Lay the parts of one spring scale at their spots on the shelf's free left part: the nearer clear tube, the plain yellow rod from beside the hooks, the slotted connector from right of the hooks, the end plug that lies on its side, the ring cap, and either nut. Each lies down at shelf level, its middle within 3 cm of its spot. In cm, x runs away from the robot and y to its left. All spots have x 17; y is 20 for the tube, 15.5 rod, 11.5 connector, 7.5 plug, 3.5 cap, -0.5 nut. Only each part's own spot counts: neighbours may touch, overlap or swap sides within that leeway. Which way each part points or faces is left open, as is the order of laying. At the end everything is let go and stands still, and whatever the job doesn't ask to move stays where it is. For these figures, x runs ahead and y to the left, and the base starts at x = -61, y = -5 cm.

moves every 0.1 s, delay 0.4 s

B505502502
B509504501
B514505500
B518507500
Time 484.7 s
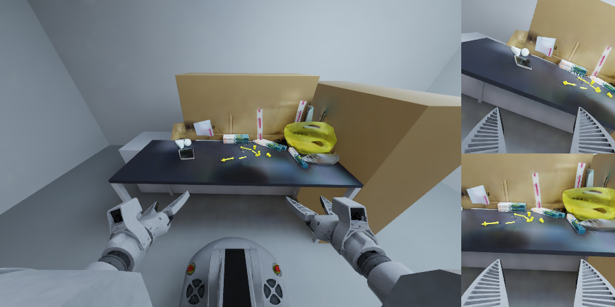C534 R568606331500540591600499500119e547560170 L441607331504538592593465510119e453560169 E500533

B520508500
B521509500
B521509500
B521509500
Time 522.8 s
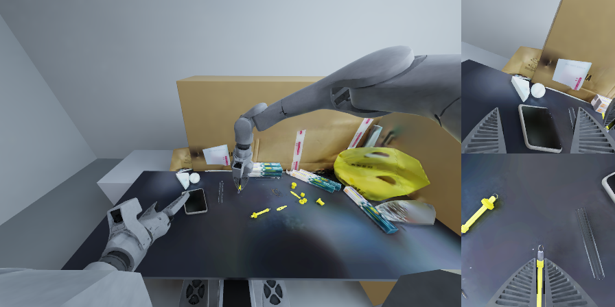C534 R513631371499600501403499524010e577516325 L447607336504538592593465510119e459560174 E500533

R492526495
R499523498
R502517500
R502510501500500499512
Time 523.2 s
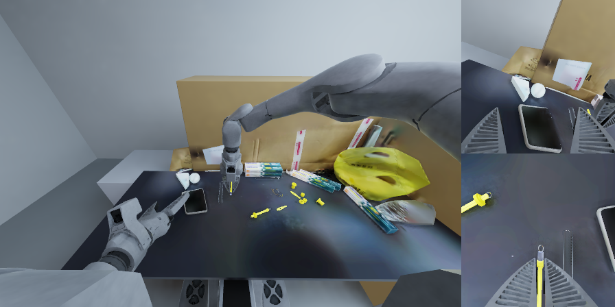C534 R502635366499600501400499502010e569519326 L447607336504538592593465510119e459560174 E500533

R502506501500500499512
R503504500500500499508
R503503500
R503503500
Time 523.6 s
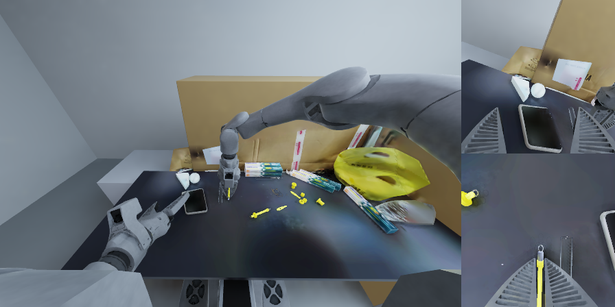C534 R501641366499600501400499501014e567523327 L447607336504538592593465510119e459560174 E500533

R502502500
R502501500
R501501500
hold
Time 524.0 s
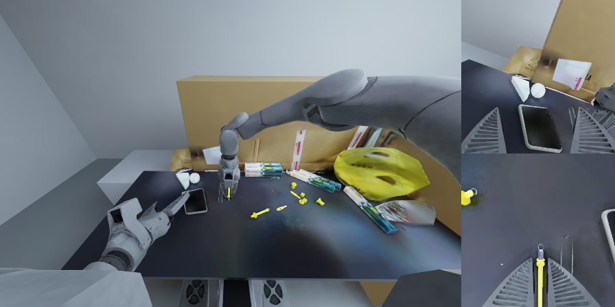C534 R501641366499600501400499502021e567523327 L447607336504538592593465510119e459560174 E500533

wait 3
R500490500
R500479500
R513469501500497501540
R527466503500493502540
R547477506501490501527
R560490507501489501509
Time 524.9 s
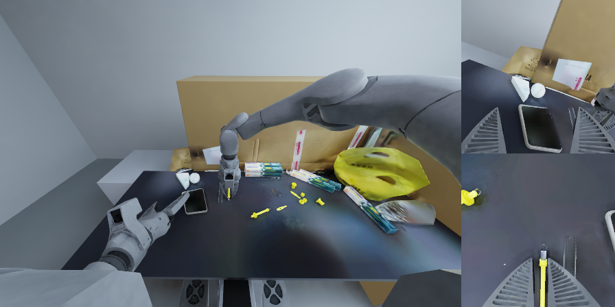C534 R502639366501600501400501501021e569521326 L447607336504538592593465510119e459560174 E500533

R563496505500489501500e546501489
R563497504499489501500e544507487
R562500501498489501500
R562500501499489501500
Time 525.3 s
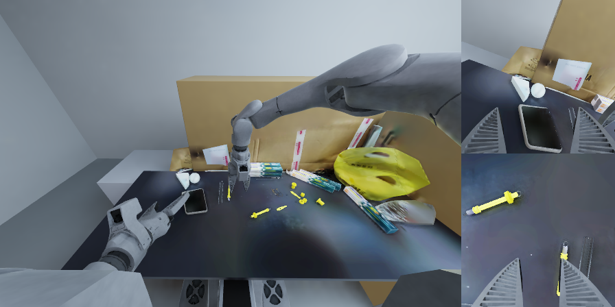C534 R520631367500600502401500487065e580515324 L447607336504538592593465510119e459560174 E500533

R561499502500489502500
R561499501499489502500
R561500500498490501500
R561501500499490501500
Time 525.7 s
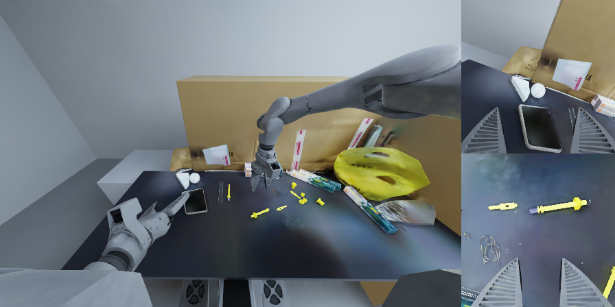C534 R547631369501600502405501469065e596516319 L447607336504538592593465510119e459560174 E500533

R553501499499491501500
R546502496498493502500
R532501497499495502500
R521499499499496502500
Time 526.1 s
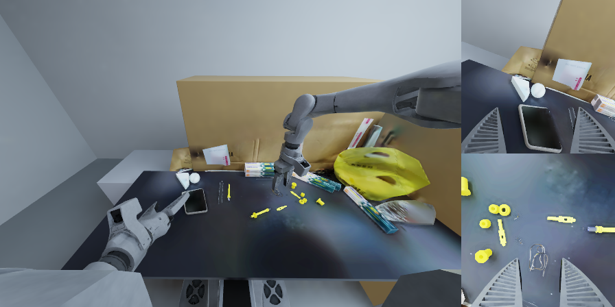C534 R573631372500600502412501453065e607520313 L447607336504538592593465510119e459560174 E500533

R509498501e503488497
R499497503e500488500
R492493508
R494496504
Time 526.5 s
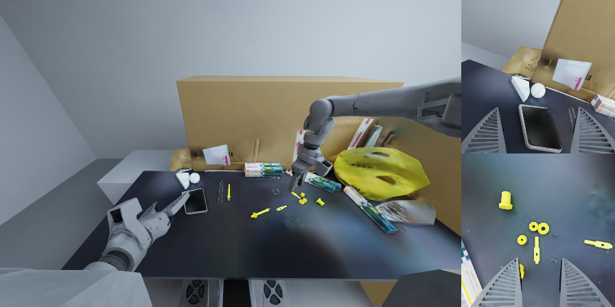C534 R590632370500600500417500445065e614521308 L447607336504538592593465510119e459560174 E500533

R495499502
R495499502
R497499501
R498499501
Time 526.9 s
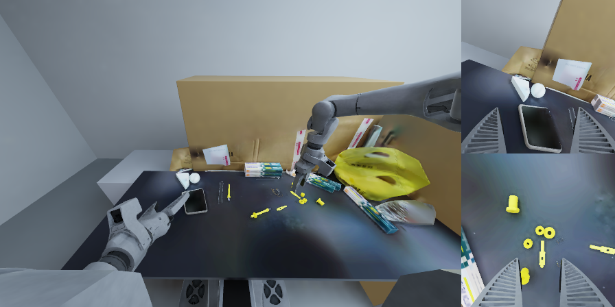C534 R591631371500600500417500444065e614519307 L447607336504538592593465510119e459560174 E500533

hold
hold
hold
hold
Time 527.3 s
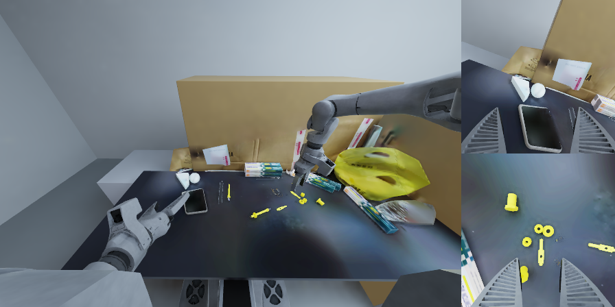C534 R590631371499600500417499444065e614519307 L447607336504538592593465510119e459560174 E500533

R500503499500501500460
R499507498500502500460
R500510499500501499480
R500510500e498495501
R499511500e498493502
R499509505
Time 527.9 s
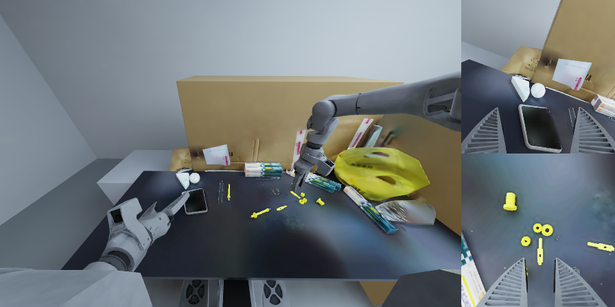C534 R589632371499600500416499446020e614519307 L447607336504538592593465510119e459560174 E500533

R499513503
R501518499
R502515498
R502511498
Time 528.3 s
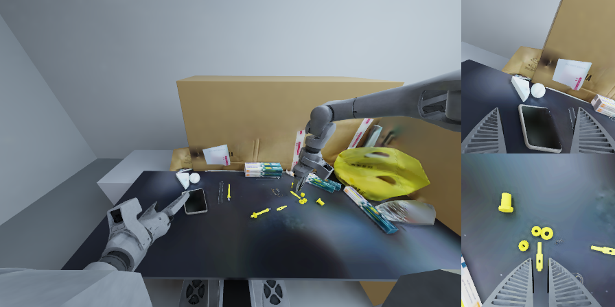C534 R589636371499600501416499446023e613519308 L447607336504538592593465510119e459560174 E500533

R502507499e499495501
R502505499e499493501
R499499504501500500484
R500500502501500500484
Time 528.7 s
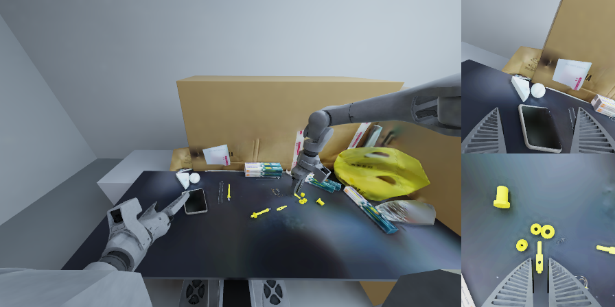C534 R589641371498600500416499446023e612520309 L447607336504538592593465510119e459560174 E500533

hold
hold
hold
hold
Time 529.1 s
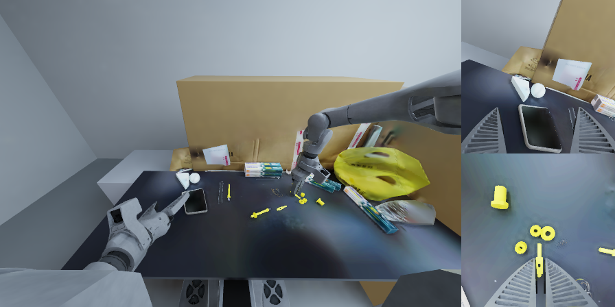C534 R589642371499600501416499446009e612519309 L447607336504538592593465510119e459560174 E500533

R501495499
R500489499
R501478499
R501470499
R500480500
R500493500e499491500
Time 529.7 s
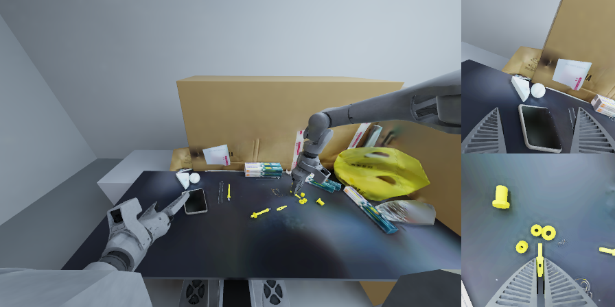C534 R589641371499600501416500446009e613518308 L447607336504538592593465510119e459560174 E500533

Re498494501
R498497503
R498498502
hold
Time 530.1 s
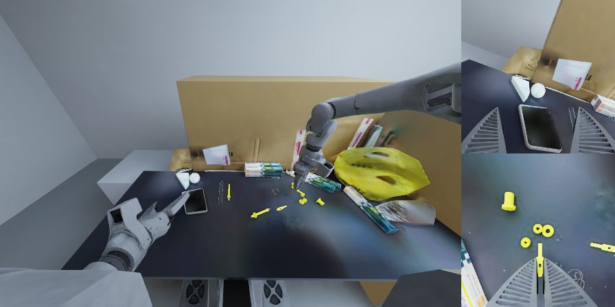C534 R590634370499600500416500446009e613514308 L447607336504538592593465510119e459560174 E500533

hold
hold
R489497501500502500500
R478494501500504500500
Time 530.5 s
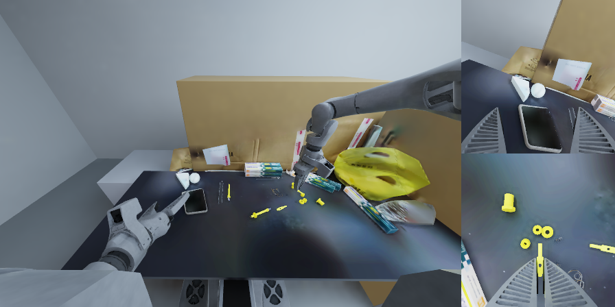C534 R589633370499600501416500446009e612513308 L447607336504538592593465510119e459560174 E500533

R463492500499508500500
R452491499499511499500
R444494500500512499500
R439497502500513499500
R438501504500514499500e464492519
R437502505501514498500
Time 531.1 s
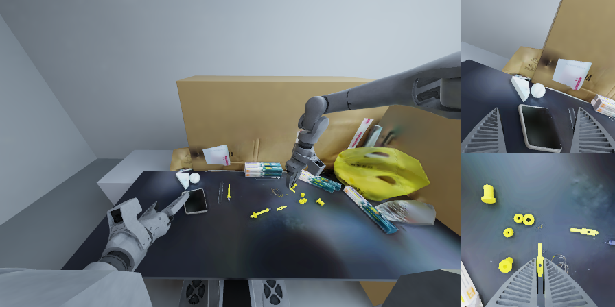C534 R574630371498600501410499457009e606512312 L447607336504538592593465510119e459560174 E500533

R437502505501513498500
R437502505501513499500
R440505503500513499500
R442506502500513499500e465519511
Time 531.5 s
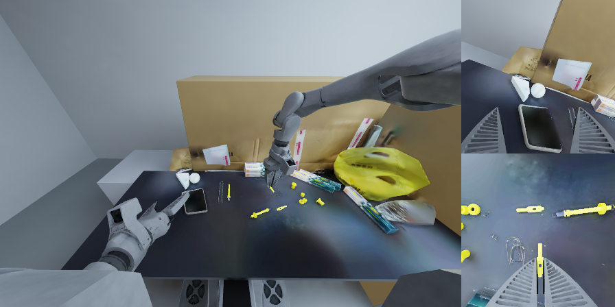C534 R547629371498600500403498477009e594510319 L447607336504538592593465510119e459560174 E500533

R452514501500509499500e470526508
R463523499499506499500
R479527498
R490528497
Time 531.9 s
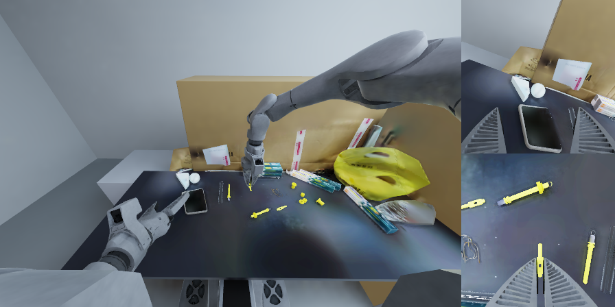C534 R521629374499600502400499496009e579512324 L447607336504538592593465510119e459560174 E500533

R498522498
R502517499
R503510500500500500511
R503505500500500500511
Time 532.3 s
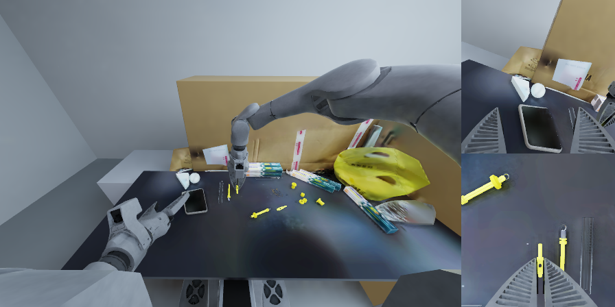C534 R511637374499600501400499502009e570520326 L447607336504538592593465510119e459560174 E500533

R504502500501500499508
R504502500
R503501502
R502500502
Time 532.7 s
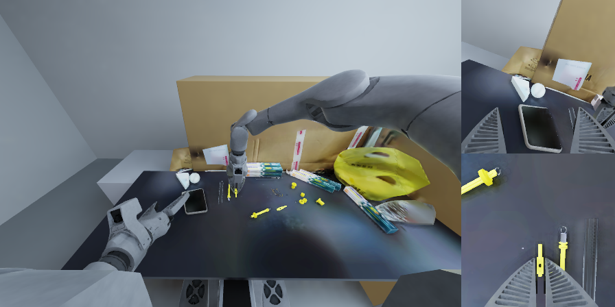C534 R510641373498600501400498501017e569523326 L447607336504538592593465510119e459560174 E500533

hold
hold
hold
hold
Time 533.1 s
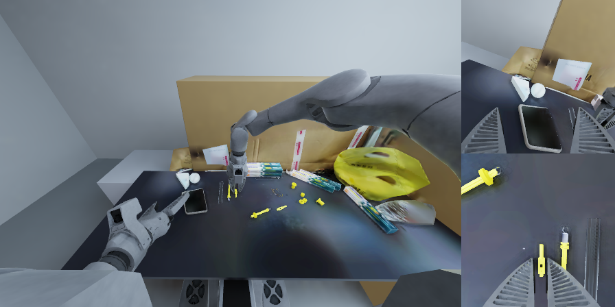C534 R511642373499600501400499502019e570523326 L447607336504538592593465510119e459560174 E500533

hold
R500489500
R500478500
R515470498499497501540
R530468494499494501540
R551480492500493500528
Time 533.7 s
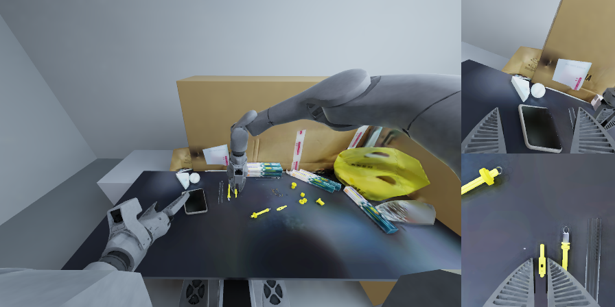C534 R512641373500600502400500501019e571521326 L447607336504538592593465510119e459560174 E500533

R561492491500492500511
R565497488499491501505e554498482
R564497487499491501500e554505479
R564500485499492502500
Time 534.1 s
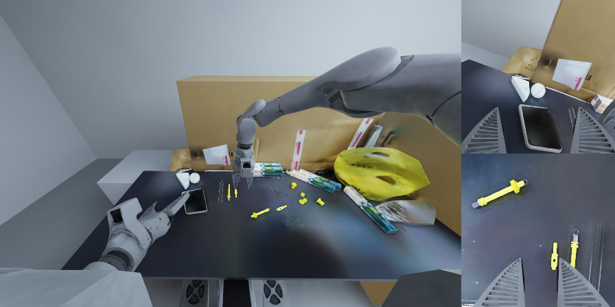C534 R524631372500600502400500494061e581514324 L447607336504538592593465510119e459560174 E500533

R563500485499492502500
R565499486499492501500
R565500486498492501500
R565500485498492501500
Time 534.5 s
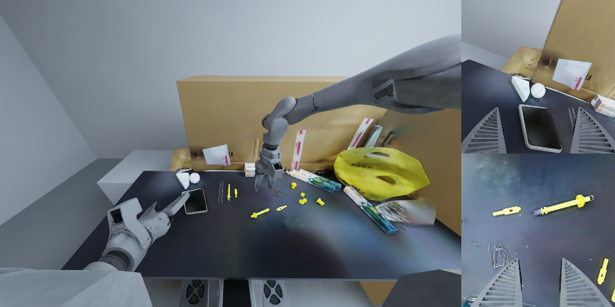C534 R551631368500600502402501480065e600512316 L447607336504538592593465510119e459560174 E500533

R564499486499492501500e531516470
R563499485499492501500
R564503480498492501500
R555503482498493501500
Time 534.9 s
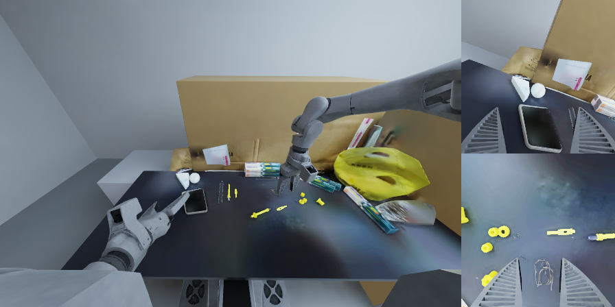C534 R579631363500600501406500467065e615515305 L447607336504538592593465510119e459560174 E500533

R548502485498494501500
R535500489499496501500e510493482
R522499494500498501500e506489487
R509493506
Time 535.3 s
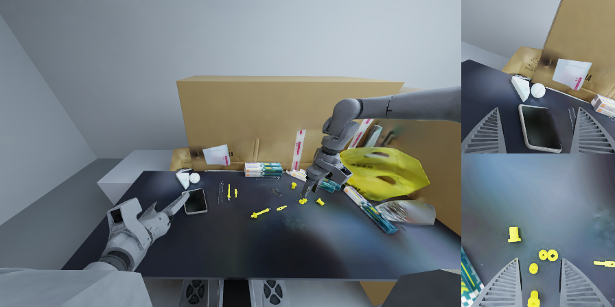C534 R605631359500600502411501455065e625519294 L447607336504538592593465510119e459560174 E500533

R501495505
R500499502
hold
hold
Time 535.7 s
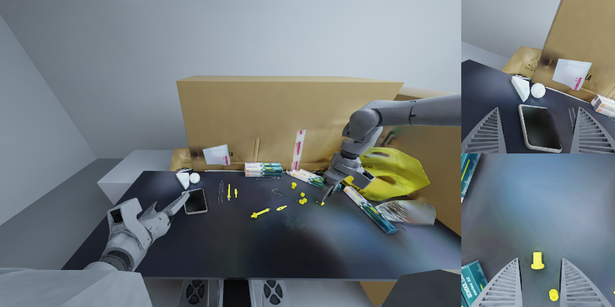C534 R616631355500600500413500451065e628518288 L447607336504538592593465510119e459560174 E500533

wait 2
R501502499500499501473
R502504498500498501473
R501505499500498500490
R500505500
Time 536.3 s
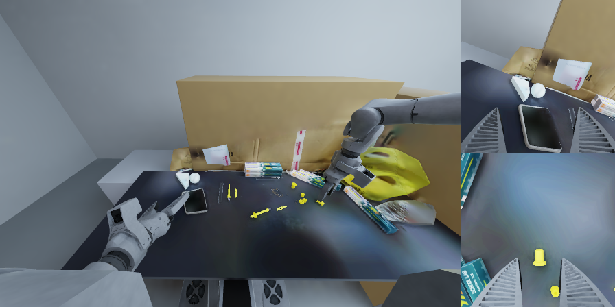C534 R616631356499600500413500451065e628518288 L447607336504538592593465510119e459560174 E500533

R500510499e499495502
R500515498e498496503
R498511504
R499513501
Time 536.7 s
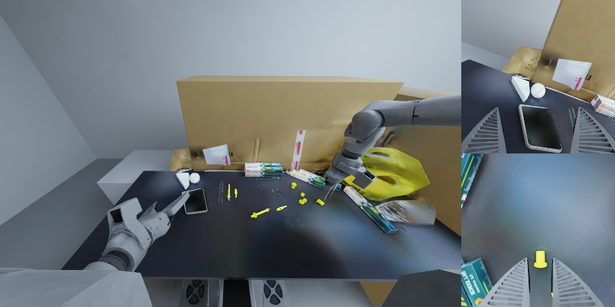C534 R616633356499600501414499449037e628518288 L447607336504538592593465510119e459560174 E500533

R499513497
R498509498
R498506499
R498504499
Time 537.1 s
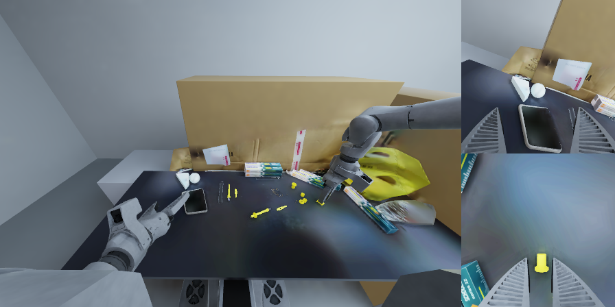C534 R617638356499600501414500449037e628518289 L447607336504538592593465510119e459560174 E500533

R498502499500500501473
R497501499500500501473e499495501
R499500499500500500490e499495501
hold
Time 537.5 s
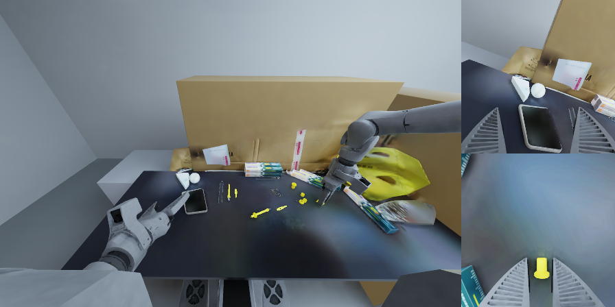C534 R617641355500600501414500449037e628519289 L447607336504538592593465510119e459560174 E500533

hold
R499501498
R499495499500500500506
R499489499
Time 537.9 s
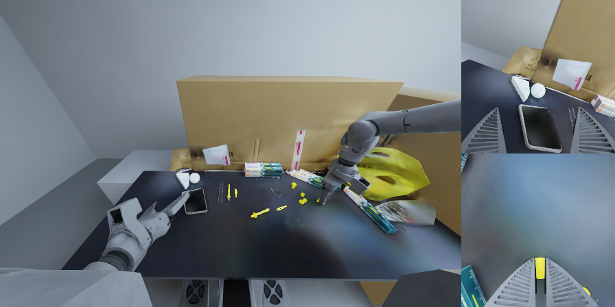C534 R617641356499600501414500448014e628518289 L447607336504538592593465510119e459560174 E500533

R500478500
R502471500
R503480502
R502492502
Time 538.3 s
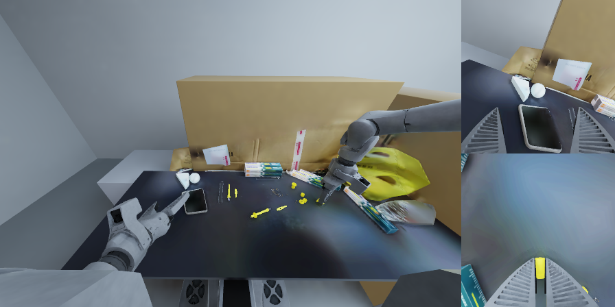C534 R616639355499600501414500448014e628517289 L447607336504538592593465510119e459560174 E500533

R502499500
R502500499
R502500499
R502500500
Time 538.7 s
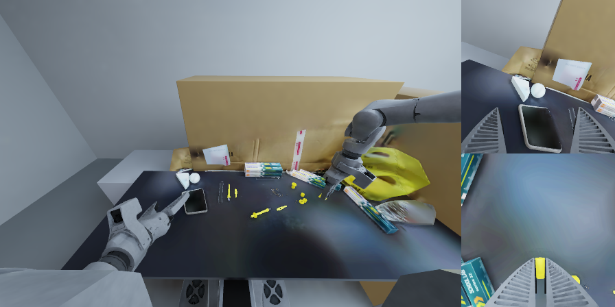C534 R616632356499600501414499448014e628514288 L447607336504538592593465510119e459560174 E500533

R502499500
hold
hold
hold
hold
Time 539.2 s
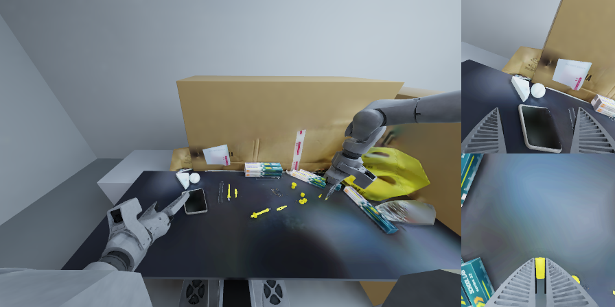C534 R616632355499600501414499448014e628514288 L447607336504538592593465510119e459560174 E500533

R489498502
R478495504
R458492506
R446491507
R438494508e477488532
R434498508e471486535
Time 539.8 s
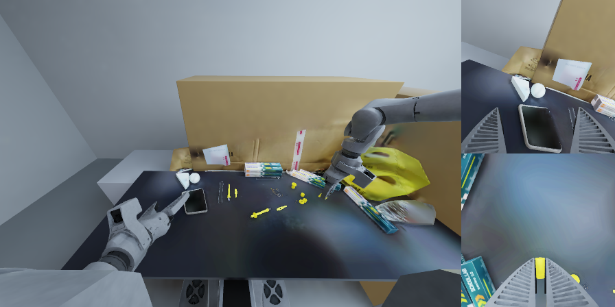C534 R613630356499600502414500449014e627513290 L447607336504538592593465510119e459560174 E500533

R433500514
R431501515
R430503513
R429503513
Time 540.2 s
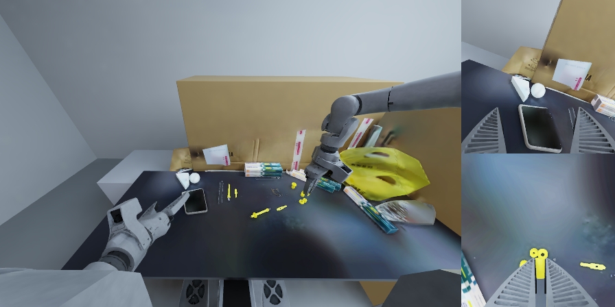C534 R589627359499600500414499449014e619510300 L447607336504538592593465510119e459560174 E500533

R429503513
R429504513
R431505512
R433505510
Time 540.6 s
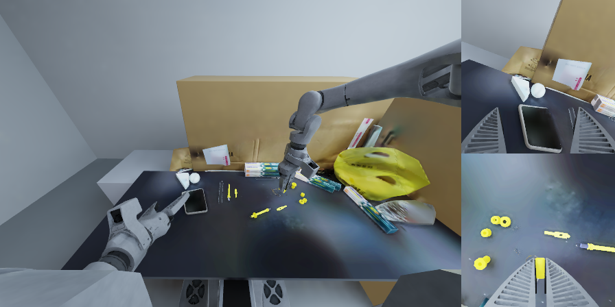C534 R561627364499600501414500449014e604507313 L447607336504538592593465510119e459560174 E500533

R443512508
R452518506
R471525501
R484528498
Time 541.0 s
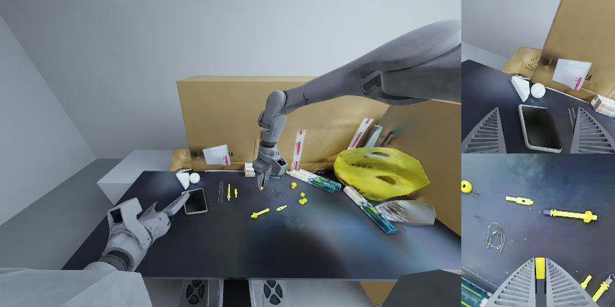C534 R535628370499600501414500449014e585510322 L447607336504538592593465510119e459560174 E500533

R493523499
R495516499
R497509500499501501514
R497504501500501501514
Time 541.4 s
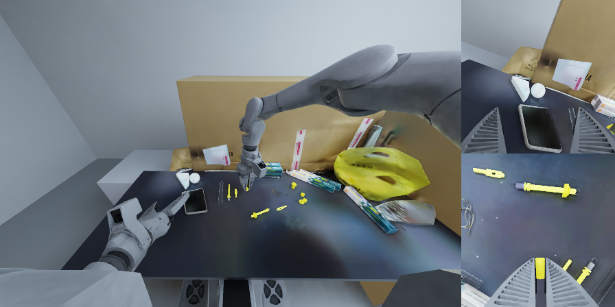C534 R524636371500600501414500448014e574516326 L447607336504538592593465510119e459560174 E500533

R499502499500500500509
R498501500
hold
hold
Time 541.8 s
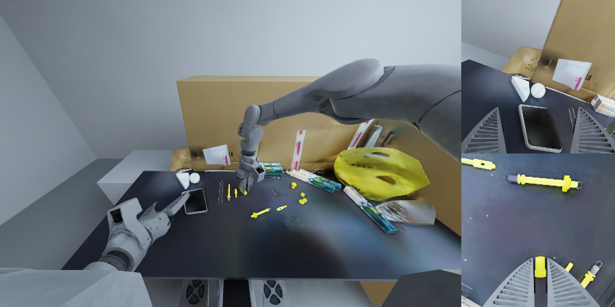C534 R523640371499600501414499449026e572519326 L447607336504538592593465510119e459560174 E500533

R499501499
hold
hold
hold
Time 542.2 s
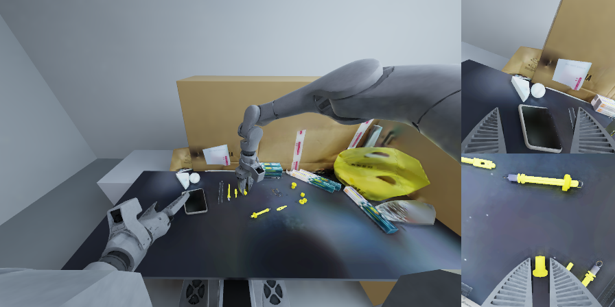C534 R522640372499600501414500449026e572519326 L447607336504538592593465510119e459560174 E500533

hold
R500489499
R500478499
R515472499500510500540
R527473497500520500540
R539483501502525500521
R541491500502528500500
R542496498501529500500
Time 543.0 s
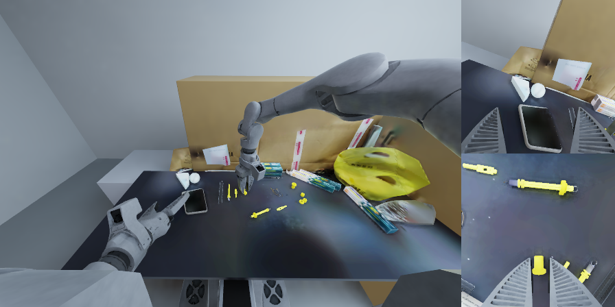C534 R524634369499600499412499453045e576515325 L447607336504538592593465510119e459560174 E500533

R542496498501529500500
R542497497502529500500e542496479
R541497497502529500500e541499477
R540498495501530501500
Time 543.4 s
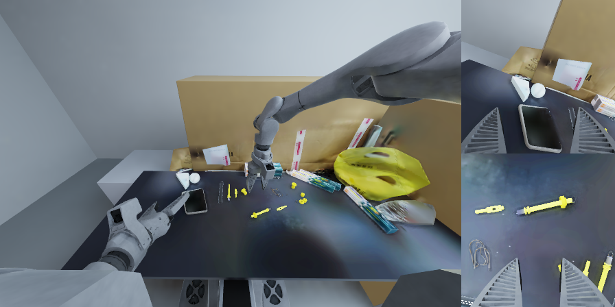C534 R540631367500600499401500490065e591507320 L447607336504538592593465510119e459560174 E500533

R542498496501530501500
R542497497501530500500
R541497496501529500500
R541497496501529500500
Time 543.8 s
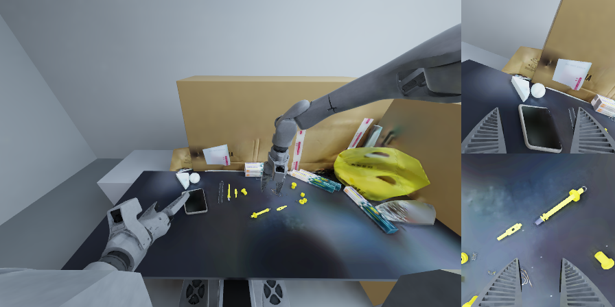C534 R557632364500600500405500531065e605505312 L447607336504538592593465510119e459560174 E500533

R541497496501530500500e527509472
R541498496501529500500e526512471
R539499494500529501500
R533499495500524501500
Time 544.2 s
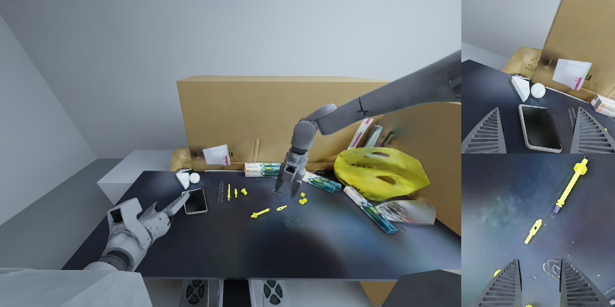C534 R574632361501600500426500567065e617505302 L447607336504538592593465510119e459560174 E500533

R526498498501519500500
R514498499501510500500
R504498500500503500500e504505495
hold
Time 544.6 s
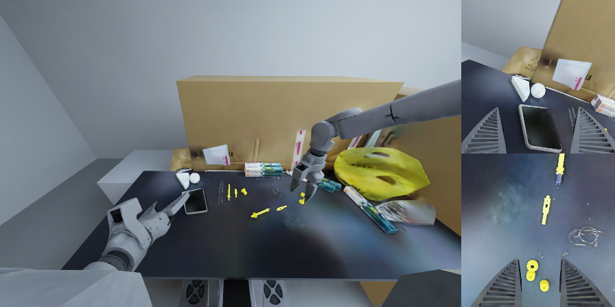C534 R589632359501600500457500590065e625508293 L447607336504538592593465510119e459560174 E500533

hold
R502500501
R501499502
R501499502
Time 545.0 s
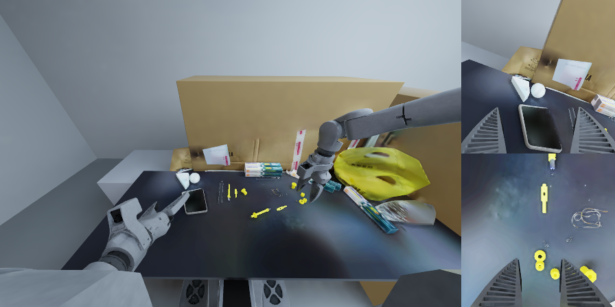C534 R593631358500600500465500594065e627509289 L447607336504538592593465510119e459560174 E500533

hold
hold
hold
hold
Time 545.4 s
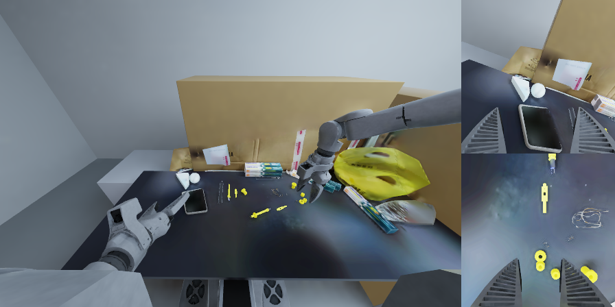C534 R593631358501600500465500594065e627509289 L447607336504538592593465510119e459560174 E500533

R499503500500500500477
R498507499501500500477
R498509499501500500492
R499510498
R500512498
